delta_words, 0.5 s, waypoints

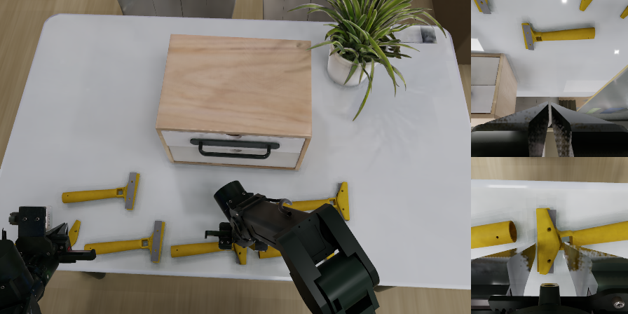R 8 939 174, -9 100 -3, -100 -9 3, 37. L -332 734 162, 1 67 75, -100 -1 1, 3. Camera 969, 0 92 39, 100 1 0

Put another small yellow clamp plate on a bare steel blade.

R right 40 up 70 near 10 tipaway 10 cw 1 tipright 1 open 22 L left 15 down 35 away 5 tipnear 9 ccw 29 tipright 3 open 45
